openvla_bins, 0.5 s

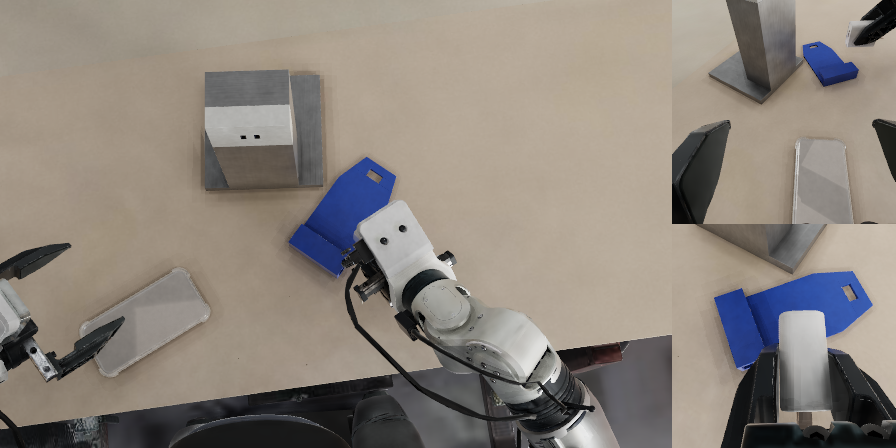R 38 22 901, -40 -38 83, 82 -55 14, 23. L -228 58 801, 72 -48 50, 62 77 -14, 81. Camera 935, 0 -24 -97

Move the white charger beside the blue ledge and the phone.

88 153 125 129 112 58 0 128 128 128 128 128 128 255
